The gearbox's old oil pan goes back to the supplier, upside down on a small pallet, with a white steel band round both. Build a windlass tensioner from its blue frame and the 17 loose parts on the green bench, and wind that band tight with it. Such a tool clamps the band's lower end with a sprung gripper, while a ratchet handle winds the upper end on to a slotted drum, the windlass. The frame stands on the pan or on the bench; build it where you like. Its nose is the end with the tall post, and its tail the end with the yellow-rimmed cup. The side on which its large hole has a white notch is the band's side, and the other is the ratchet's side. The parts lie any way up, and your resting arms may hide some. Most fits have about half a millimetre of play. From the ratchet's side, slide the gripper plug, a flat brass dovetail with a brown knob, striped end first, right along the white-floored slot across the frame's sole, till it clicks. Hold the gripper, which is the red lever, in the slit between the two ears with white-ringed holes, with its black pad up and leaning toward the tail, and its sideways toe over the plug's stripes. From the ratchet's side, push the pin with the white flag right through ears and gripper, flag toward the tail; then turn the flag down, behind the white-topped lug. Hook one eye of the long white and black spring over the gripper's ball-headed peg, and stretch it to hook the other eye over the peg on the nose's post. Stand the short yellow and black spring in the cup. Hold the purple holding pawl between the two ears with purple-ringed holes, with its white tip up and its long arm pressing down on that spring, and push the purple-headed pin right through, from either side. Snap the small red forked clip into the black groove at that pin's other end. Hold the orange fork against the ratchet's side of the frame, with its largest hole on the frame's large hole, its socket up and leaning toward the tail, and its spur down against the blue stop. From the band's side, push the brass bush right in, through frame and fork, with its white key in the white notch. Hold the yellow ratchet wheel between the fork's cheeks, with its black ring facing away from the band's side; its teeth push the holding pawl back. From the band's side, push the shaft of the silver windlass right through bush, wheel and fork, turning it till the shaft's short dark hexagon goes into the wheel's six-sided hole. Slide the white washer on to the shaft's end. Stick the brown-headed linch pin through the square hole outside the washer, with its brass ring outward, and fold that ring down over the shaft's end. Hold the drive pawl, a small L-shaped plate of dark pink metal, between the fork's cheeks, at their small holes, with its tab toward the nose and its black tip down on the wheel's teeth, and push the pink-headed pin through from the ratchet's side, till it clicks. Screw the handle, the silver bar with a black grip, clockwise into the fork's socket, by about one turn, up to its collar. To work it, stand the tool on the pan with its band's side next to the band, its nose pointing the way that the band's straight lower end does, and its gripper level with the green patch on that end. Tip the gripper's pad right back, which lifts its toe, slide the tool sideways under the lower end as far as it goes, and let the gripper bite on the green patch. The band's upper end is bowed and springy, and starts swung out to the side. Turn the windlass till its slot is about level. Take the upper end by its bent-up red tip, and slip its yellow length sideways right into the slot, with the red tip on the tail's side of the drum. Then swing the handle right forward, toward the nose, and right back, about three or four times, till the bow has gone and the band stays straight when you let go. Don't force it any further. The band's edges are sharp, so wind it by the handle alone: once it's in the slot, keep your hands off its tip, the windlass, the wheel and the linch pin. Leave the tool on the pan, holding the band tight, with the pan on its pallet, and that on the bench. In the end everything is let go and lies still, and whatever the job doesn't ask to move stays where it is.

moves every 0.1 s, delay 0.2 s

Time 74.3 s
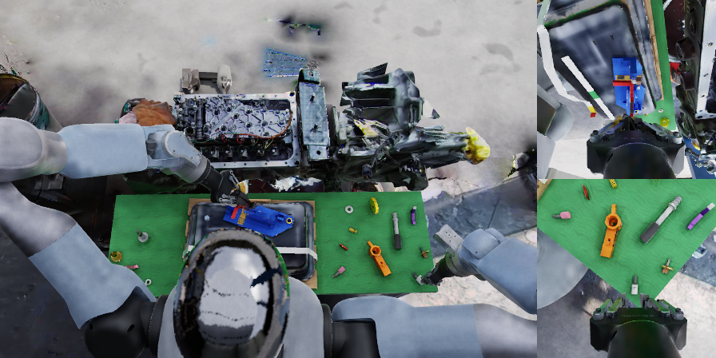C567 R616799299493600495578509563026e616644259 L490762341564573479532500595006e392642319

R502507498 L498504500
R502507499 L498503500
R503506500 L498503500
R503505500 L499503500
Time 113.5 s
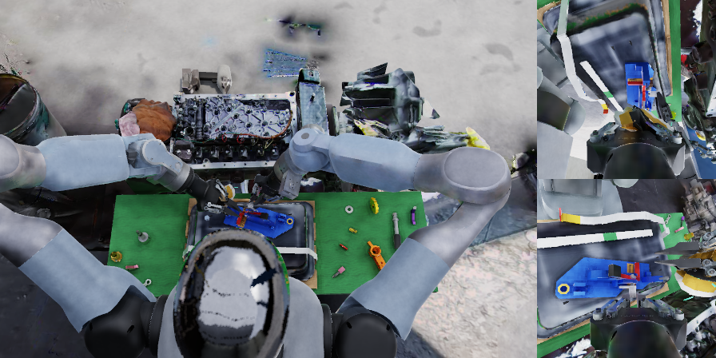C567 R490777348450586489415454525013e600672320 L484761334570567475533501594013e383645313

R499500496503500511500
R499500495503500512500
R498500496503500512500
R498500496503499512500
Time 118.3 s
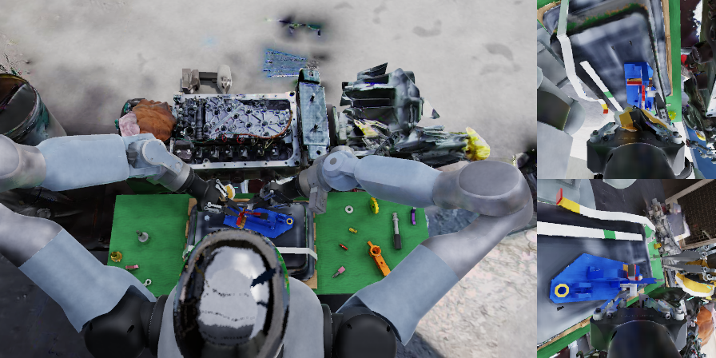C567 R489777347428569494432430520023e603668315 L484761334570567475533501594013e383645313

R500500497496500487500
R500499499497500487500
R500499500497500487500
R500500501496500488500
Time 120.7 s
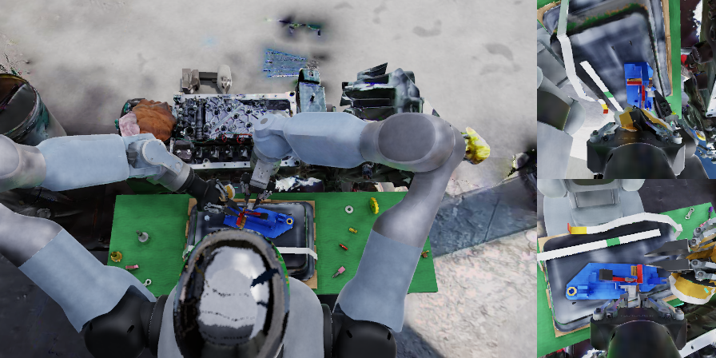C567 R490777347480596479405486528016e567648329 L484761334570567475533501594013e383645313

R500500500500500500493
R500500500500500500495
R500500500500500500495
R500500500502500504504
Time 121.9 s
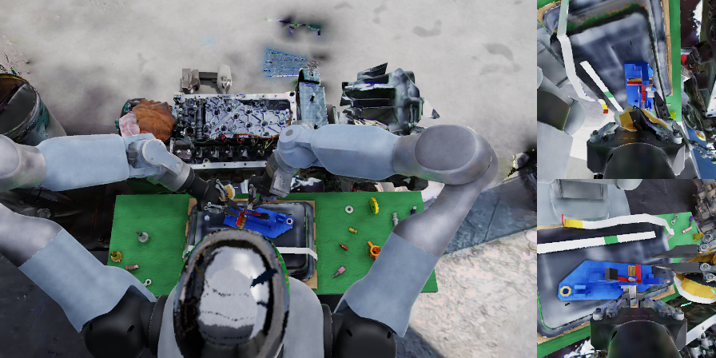C567 R490777347458590486411462525013e585654324 L484761334570567475533501594013e383645313

R500500498503500510500
R499500498503500510500
R499500497502500510500
R499500498502500510500
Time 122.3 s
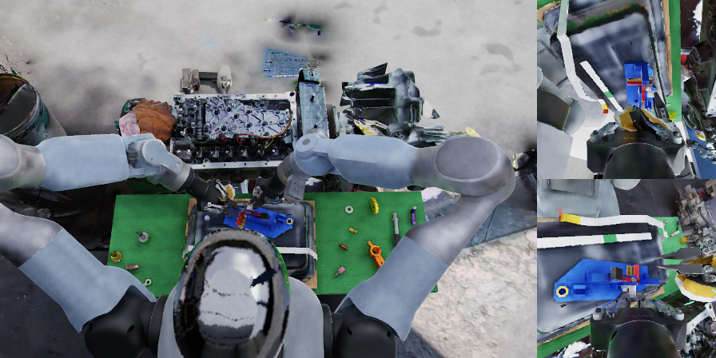C567 R489777347446583490417449523013e594659320 L484761334570567475533501594013e383645313

R499500498502500510500
R500500498503500510500
R500499498503500510500
R499499498502500510500
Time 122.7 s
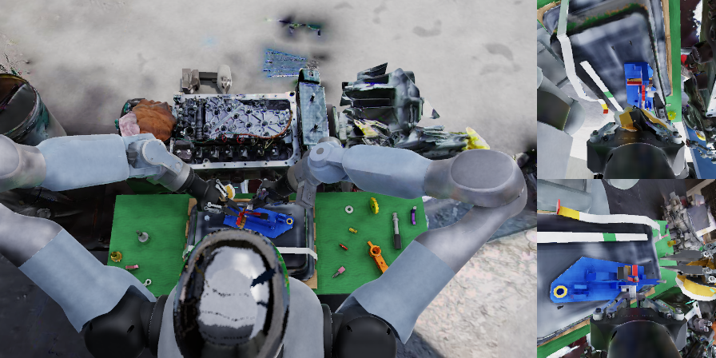C567 R489777347434575493425437521013e601666316 L484761334570567475533501594013e383645313

R499500498502500510500
R499500498502500510500
R499500498502500510500
R500500498501500506500
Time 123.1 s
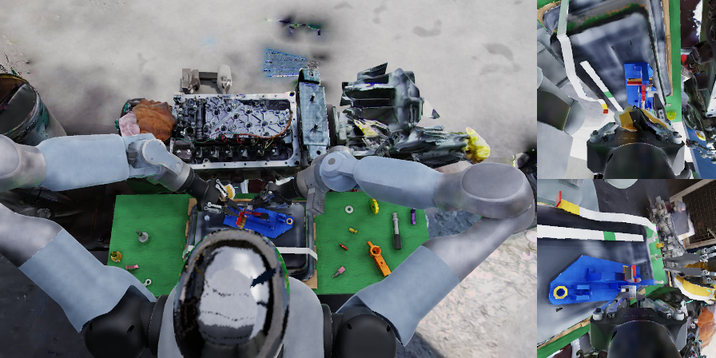C567 R489776347424565496435426518013e607672312 L484761334570567475533501594013e383645313

hold
hold
hold
hold
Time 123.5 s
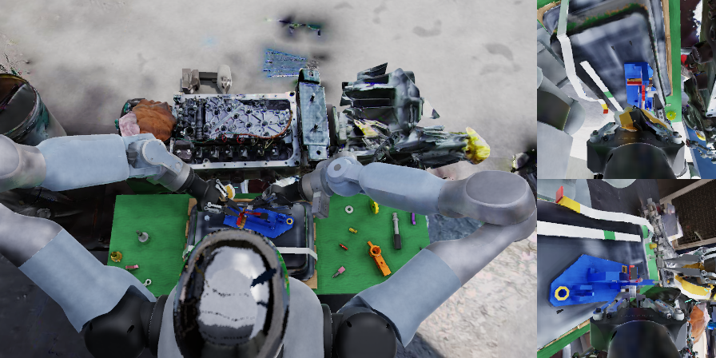C567 R489776347421561497439423518013e609675311 L484761334570567475533501594013e383645313

hold
R499500499500500500514
R499500499500500500510
R499500499500500500507
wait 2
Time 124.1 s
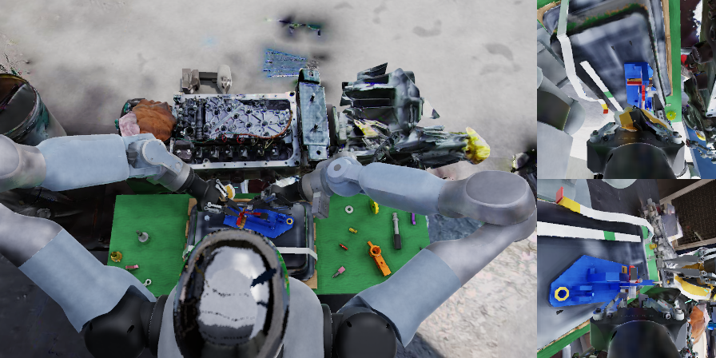C567 R489776346421561497439423518022e609675311 L484761334570567475533501594013e383645313

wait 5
R505496501 L486506499502501503515
R510492503 L472512498504501506515
R512491504 L468513498504500506511
R514490504501497498500 L468512495503497507500
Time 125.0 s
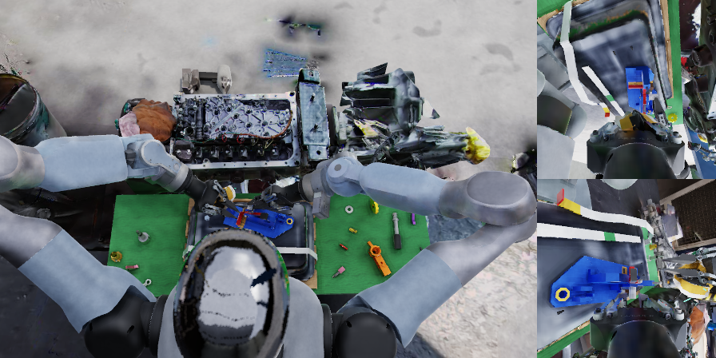C567 R490775346421561496439423517022e610674309 L478764333567570476534500594024e382644311

R516490505502495496500 L466512494503494509500
R514489508503495496500 L470510493503494509500
R515492505504491493500 L471509491501491511500
R517494503505486490500 L470510488500488512500
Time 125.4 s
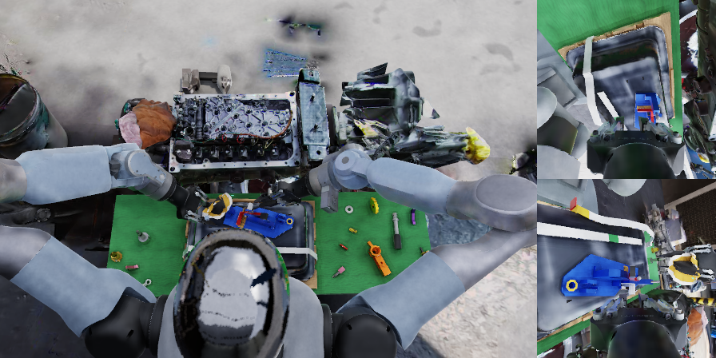C567 R495771347424564493435425512022e610670308 L465769331559579483529499596027e378641303

R518495503506485489500e483473510 L472509486499487512500
R519497503506485489500e482473509 L474509486498487513500
R522500500506485489500 L476508487497487513500
R523502500505485489500 L478508486497487512500
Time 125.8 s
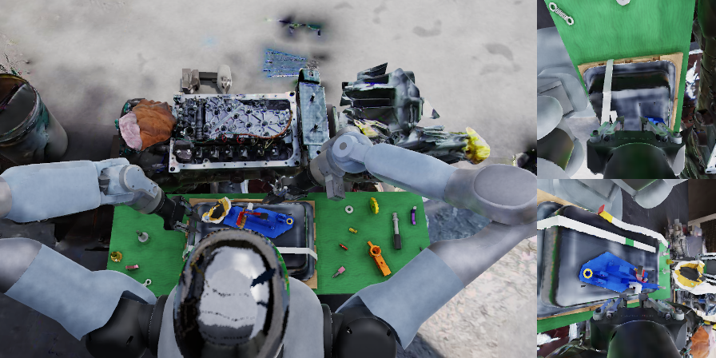C567 R502770346437576482424435492022e604660310 L453773327546589491510505599027e378636295

R526504499505485488500e445442515 L479509486497487512500
R530506501506485487500 L480510485496488513500
R531509499505485488500 L481510486496488513500
R529510497503485489500e467479507 L483510485496488513500
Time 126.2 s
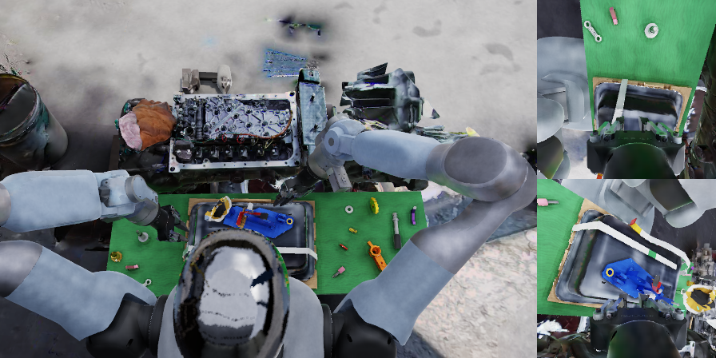C567 R512772345455586476420449469022e588645315 L444777322530595494489510599027e382631294

R531511497503485488500e470482506 L483511484495488513500
R533512499504485488500 L483512484495489513500
R533513498504485489500 L483513485495490513500
R533515495503485489500e473490506 L484513485494490513500
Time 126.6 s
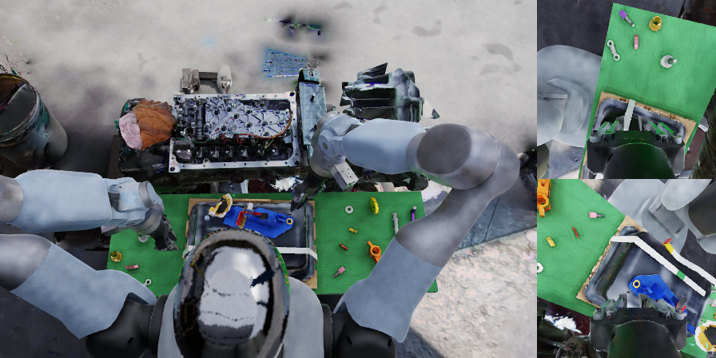C567 R525777344476593473422465448022e577638317 L436781316513599492469512594027e388629299

R520510495501491493500e467487506 L491509490496495508500e527496522
R522509496501492493500 L491509492497495508500e534495525
R530513498502489491500 L484512491496492512500
R522511497501491493500e477496506 L488510492497495509500
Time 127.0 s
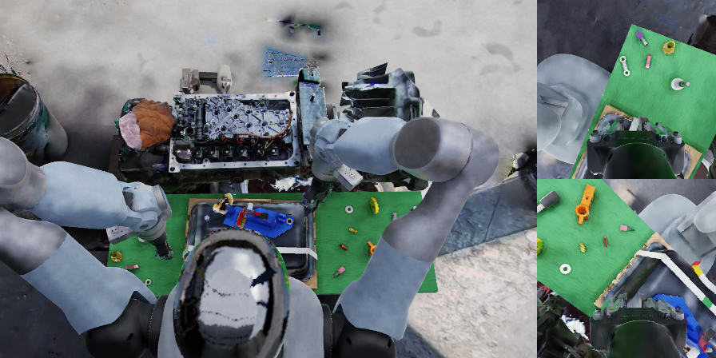C567 R535782343491596474428476434022e568635320 L432785312500599486456512589027e396629308

R521512496501491493500e474497507 L490511492497496509500e533504525
R530514497502489490500 L487513490496493512500e543507531
R525512496501491492500 L488512492497496510500
R523513495500491492500 L489512492497496509500
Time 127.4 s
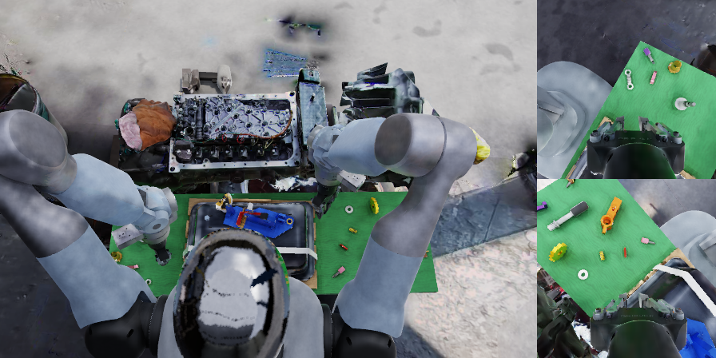C567 R546788342507597477437486423022e561635322 L426790307486597480446509584027e408631318

R529516498501489490500 L486514489496494512500
R525515496501491492500 L488513492496496510500
R523514496500492493500 L490513493496498509500
R523513497500492493500e500512509 L490513493497497510500
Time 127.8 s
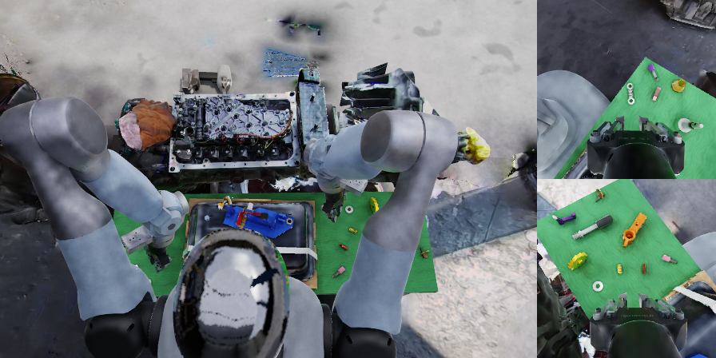C567 R556793341521596480447494415022e557638325 L421794303474593473439506579027e419637329

R521513497500493493500e502512508 L491513493497497509500
R516510496500494494500 L492511495497498507500e500522514
R508505498500497497500 L496506498499499503500e489515507
R505506498 L501508498
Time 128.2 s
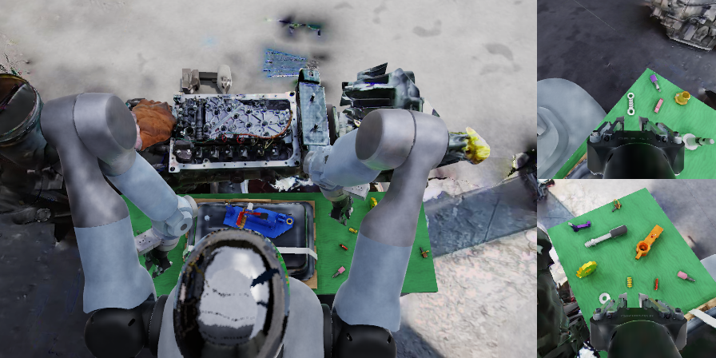C567 R564798341532593484456500410022e556642328 L416799300463587468436501577027e425645335

R505508499500499499500 L499509499500500500500
R505509500 L498510498
R504507501e507508503 L499508500e492512505
R504506502e508507503 L498507500e491511504
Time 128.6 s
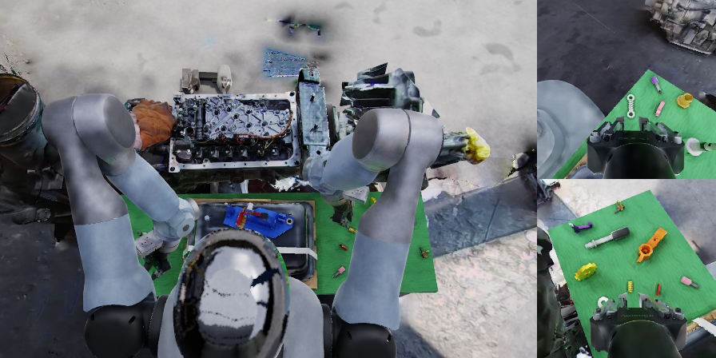C567 R565801340534593484458500409022e556644330 L416802299463587468436501577027e423649338

R502505501 L500506499500499500500
R502505502 L500506500
R503505502501499499500 L500506500
R503505502 L499506500
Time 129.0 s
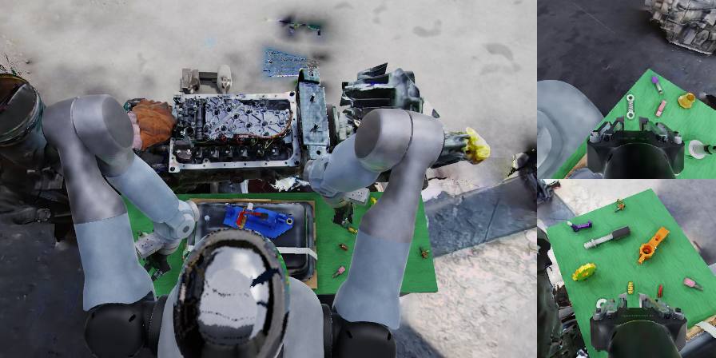C567 R566803340534593484458500409022e557647331 L416804299462587467435501576027e421652339

R501503501 L500504501
R501501500 L500502501
R501500502
hold
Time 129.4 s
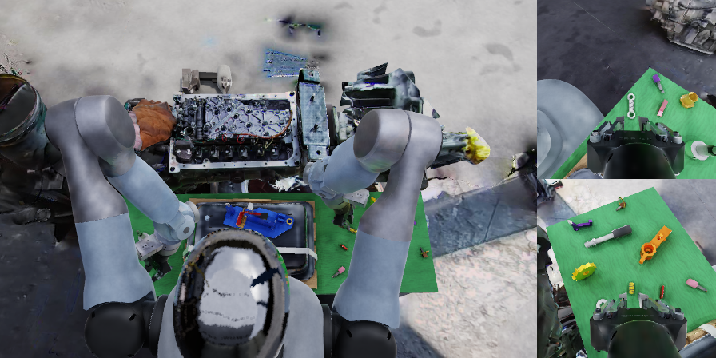C567 R567805340535593485459501409022e557648332 L416805299463587468435501576027e421654340

hold
hold
hold
hold
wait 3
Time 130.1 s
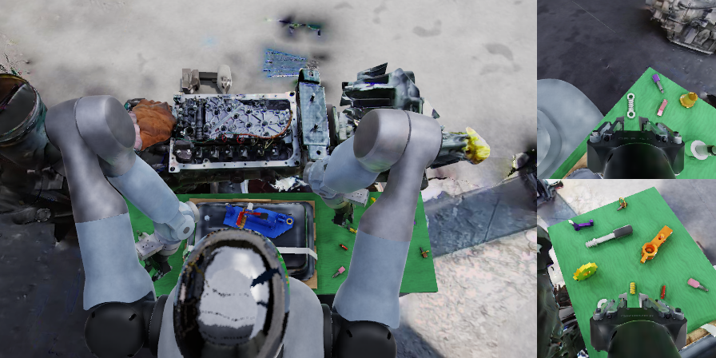C567 R567805340535593485459501409022e557648332 L416805299463587468435501576027e422654340

R501501499 L499502500500500501500
R502503499 L498504500
R502505498 L498505499
R501505499 L498503499
R501504499 L498503499e491506501
R502504500 L498504499e491507501
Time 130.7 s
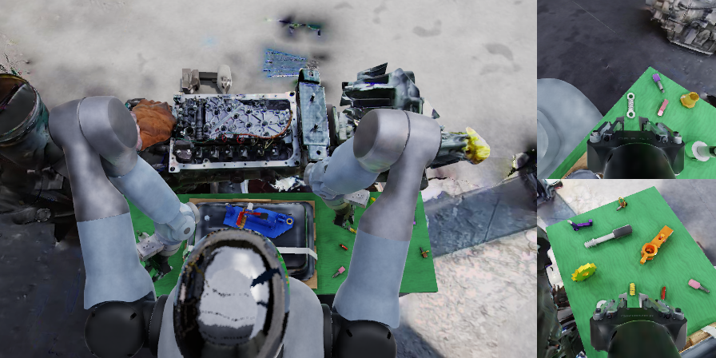C567 R567806340535593485459501409022e557649333 L415807298462587468435500576027e421656341

R503505499 L499505498499499500500
R502504500 L499504499
R502504500 L498504499
R502505500 L498504497
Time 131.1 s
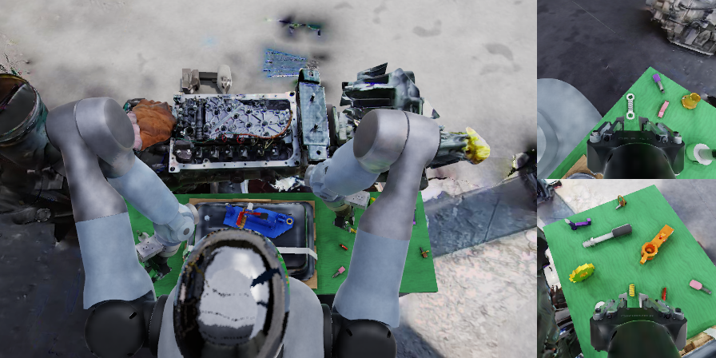C567 R568808339535593485459501409022e557651333 L414808298462586467435500576027e420658341

R502504500 L498503498
R501503500 L498502499
R501502501 L498502500
R501503500e506504500 L498503499
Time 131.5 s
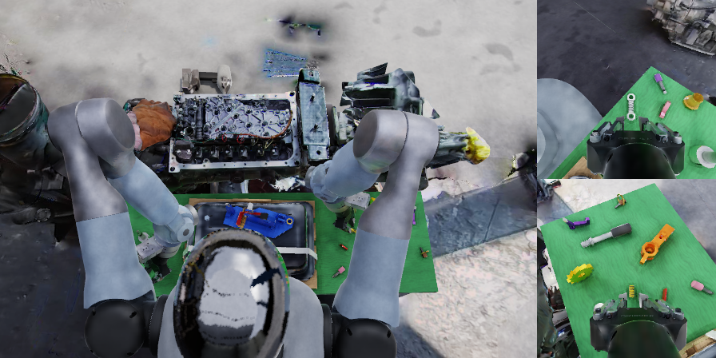C567 R568809339535593485459501409022e558652334 L414809297462586467435500576027e419659342

R502503500e507504500 L498503499
R501503500 L498502499
R501502501 L498502499
L499502500
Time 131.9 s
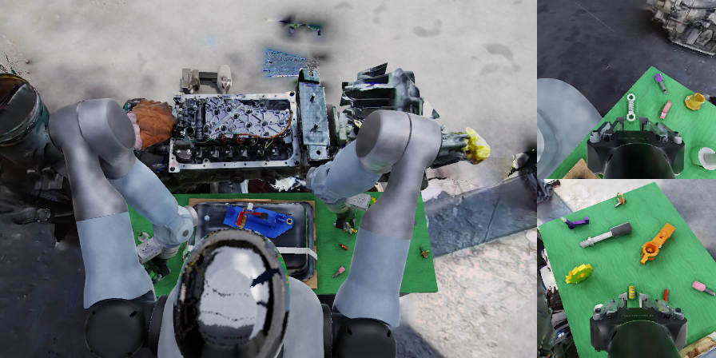C567 R569810339535593485458501409022e559653334 L413810297462586467435500576027e419660342

hold
hold
R500500500
hold
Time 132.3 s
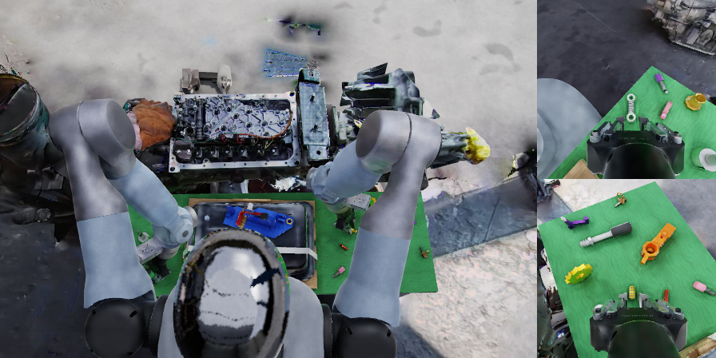C567 R569811339535593485458501409022e559653334 L413811297462586467435500576027e419661342

L500499500
L501498500
L501497500
L501498500
L500498500
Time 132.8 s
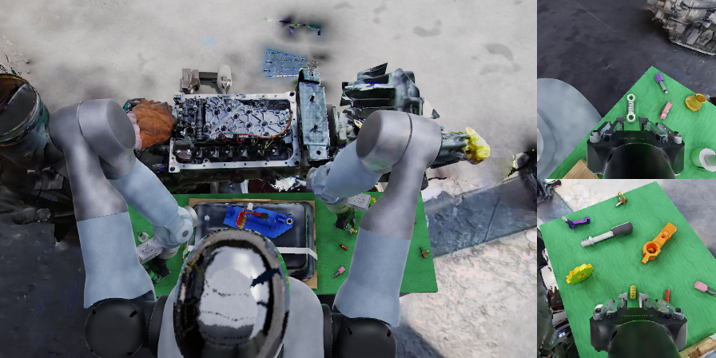C567 R569811339535593486459501409022e559653334 L413811297462586467434500575027e419661342

hold
R500501500
hold
hold
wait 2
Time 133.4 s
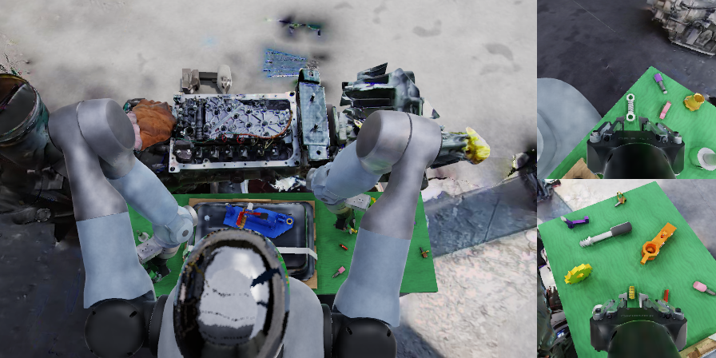C567 R569811339535593485459501409022e559653334 L413810297462586467435500576027e419660342

R500500501499500500478 L500500500500500500473
R500500501499500500478 L500500500500500500473
R500500501500500500487 L500500500500500500483
R500500500500500500492 L500500500500500500486
R500500500500500500492 L500500500500500500486
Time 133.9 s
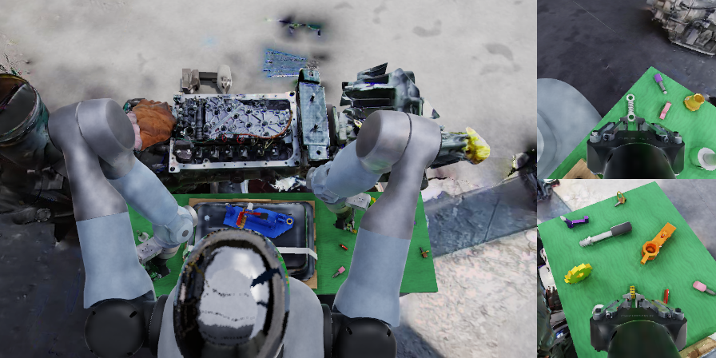C567 R569811339535593485458500409009e559653334 L413810297462586467435500576015e419659342

R500500500500500500492 L500500500500500500486
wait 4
R500493500 L500491500
R500487500 L500483500
R497479501500501502492 L506474503502496499490
R493476501500502503492 L512468504503492499490
R487474503501504505492 L520467510506487498490
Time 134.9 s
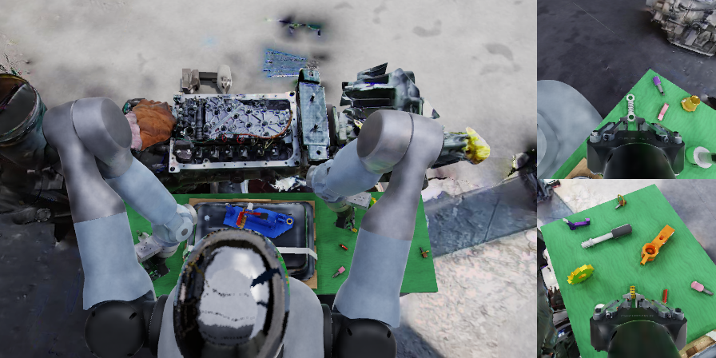C567 R568807338533593484458499409009e560649332 L414804297463587467433500574015e418653338

R481474503501506508492 L527469515508484497490
R476474504501507510492 L529471519509483497490
R472474505501508511492e507477481 L528472520509483497490
R470475505501509512492e506479481 L527473521509483497490
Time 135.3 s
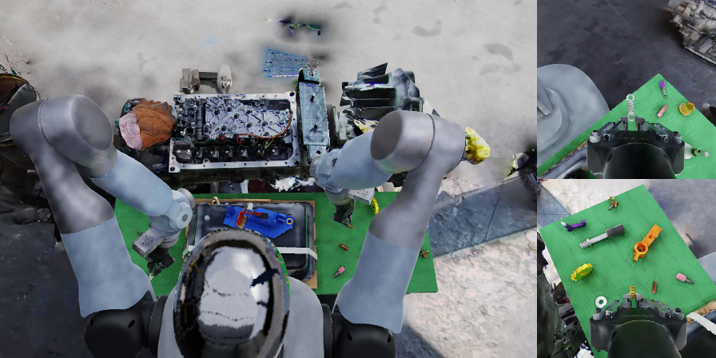C567 R561797339523596482451495413009e564641325 L424791301472590467418496557015e416638328

R472476506501509512492 L526474522509483498490
R472477506501509512492 L525475523508483498490
R470477507502509512492 L524476524508483498490e491481475
R470477508502509511492e505486484 L523476526508483498490e488485476
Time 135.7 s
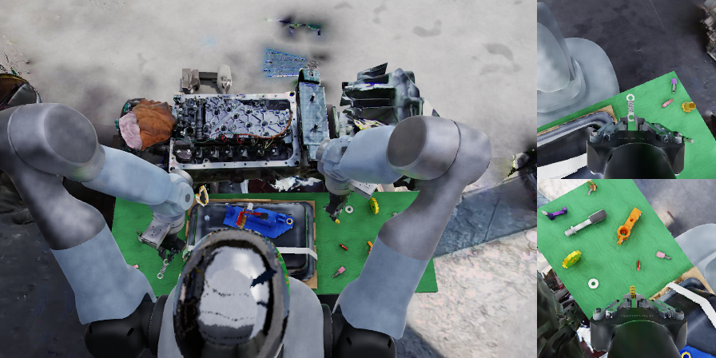C567 R549787341503598481442486420009e568634318 L434781308484594471406494534015e416627317

R470478507502508511492e501487486 L525477526508482498490
R473479507502508511492 L523479527508482498490
R473480506501509512492 L521479526508483499490e492491483
R472480507501509512492 L520480525507482499490e487495486
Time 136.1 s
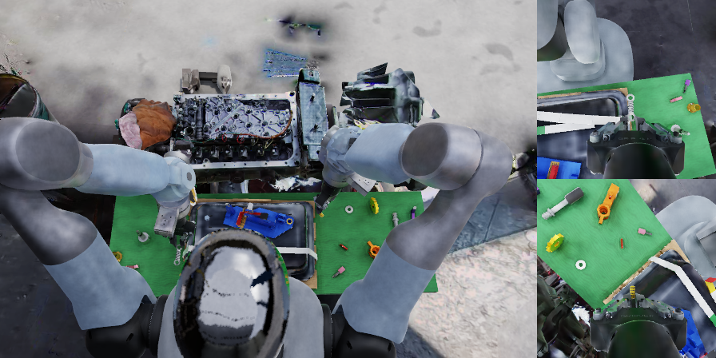C567 R537779344485597484435478428009e572630312 L444772317493597477400494507015e414620308

R472480508502509511492e504492489 L523481524506482497490
R473481508502509511492e502492489 L520483525506482498490
R476483507502509511492 L518483525506482499490
R476484507502510511492 L518484523505482499490e493499494
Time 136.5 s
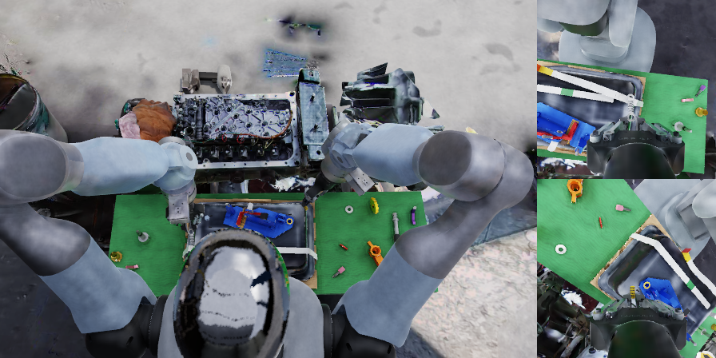C567 R525771347467594488430467436009e576628308 L452765326500599483402497480015e413617303

R477485507502509511492 L517485522504481499490e488502497
R477485507502509511492 L519488519503481497490
R477486507502510511492 L518490518503482498490
R478487506502509511492 L517491516502481498490
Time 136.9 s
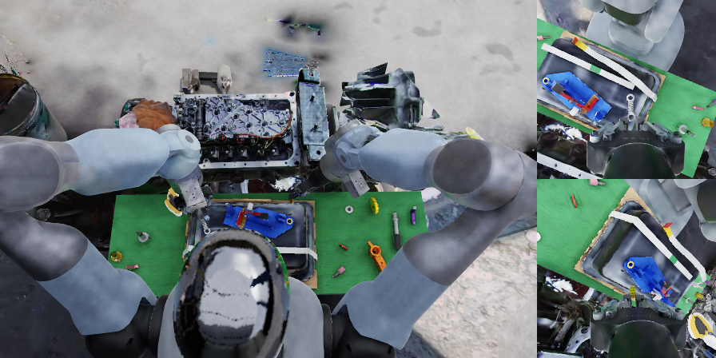C567 R515765350451587497428457446009e581628304 L459759334506599489411500454015e413616300

R479488505502509511492 L516491515502481498490e495503502
R480489506502509511492 L516493514501481498490e491506505
R480491504502509511492 L519496511499481497490
R482493503501510511492 L518499508498482498490
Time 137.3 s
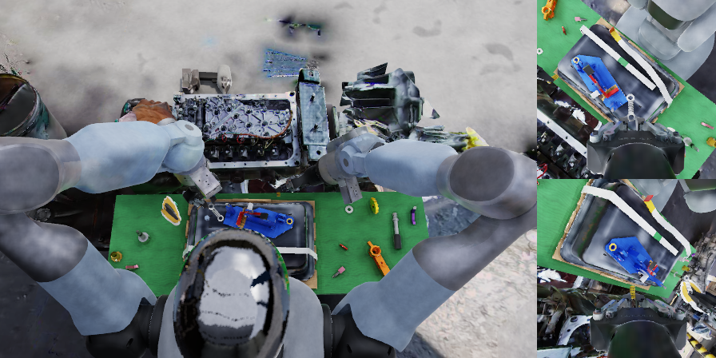C567 R506760353438578507429447454009e587630302 L466756339511599494428504431015e413616301

R483495502501510511492 L517500507498482498490
R484496502501509511492 L519502505498482497490e495508512
R484498500501509511492 L519504503497481496490e492511514
R486500500501508509492 L521506499495483496490
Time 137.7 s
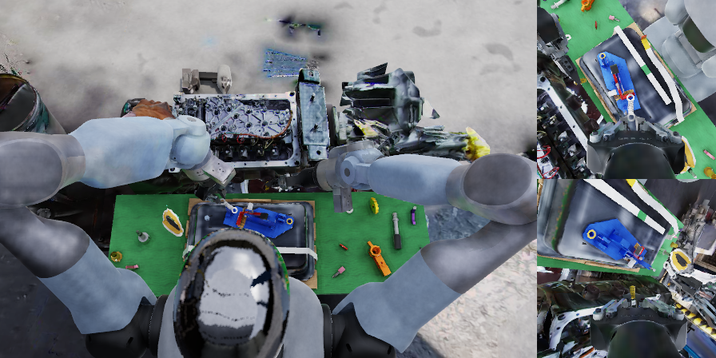C567 R499757356428567518432437463009e593635302 L473756342516599495449504414015e413618304

R487502499500506507492 L517507499495486497490
R490502500500505505492 L514506499497489497490
R492503500500503503492 L508508499498494499490
R493504500 L503509498e495509511
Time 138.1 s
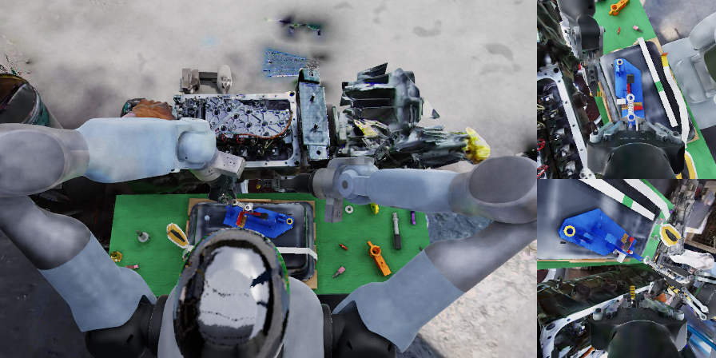C567 R495757357424559527435430469009e597640303 L480758342523597494469501405015e411621308

R494504500 L502509499e494510510
R496503501 L503507500500499499490
R497502503 L502506500
R497502503 L501506499499499500490
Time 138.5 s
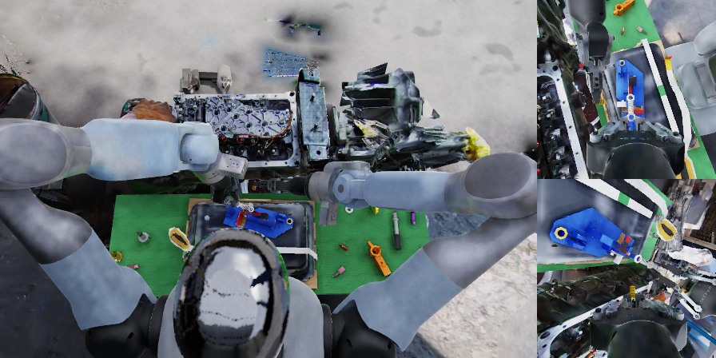C567 R492758356423558527436429469009e596642306 L481761342523597494471501404015e410624312

R497502503e502505503 L501506499
R497502502500501501492e502506503 L501506500499499500490
R498501502 L501504500
L501502500
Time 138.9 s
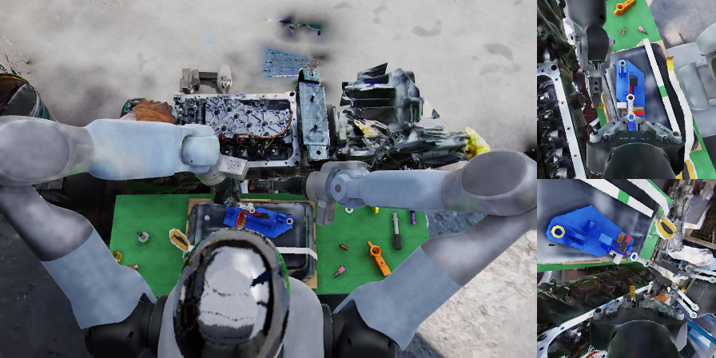C567 R491759357423558527436429470009e596643307 L482763342523597493471500404015e411625313

hold
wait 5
L500502500499501500490
L501505500498503500490
L501504500498503500490
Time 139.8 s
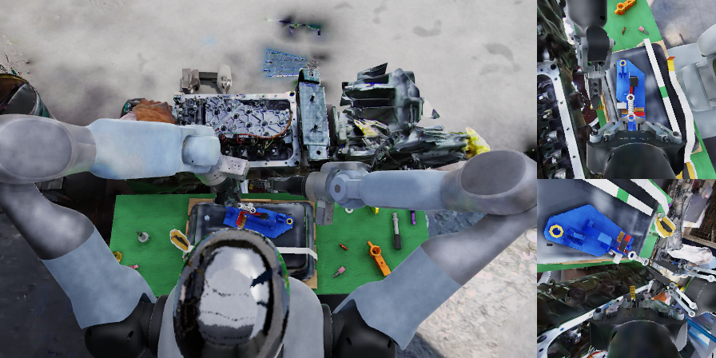C567 R491759357423557528436429470009e596644307 L482764342523597492471499404015e411626314

hold
hold
hold
L499501499
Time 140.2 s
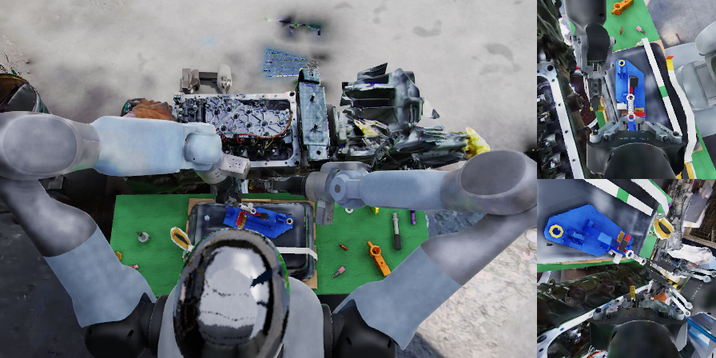C567 R491759357423557528436429470009e596644307 L482765342523597490469498405015e412626316

L499502499
L499503500
L498504500e493505503
L498504500e493506503
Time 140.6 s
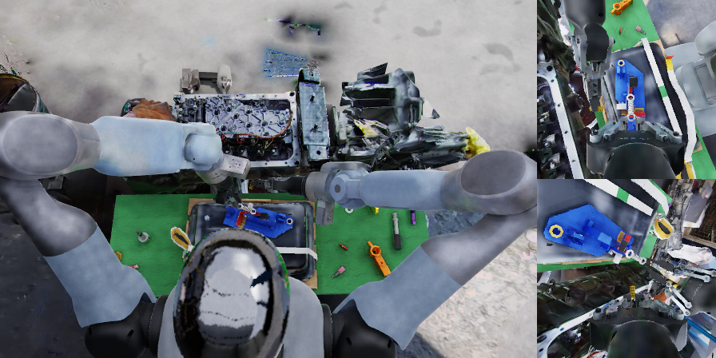C567 R491759357423557528436429470009e596644307 L482765342523597490469498405015e411627316

L500503500
L499502500
L498502501
L497502501
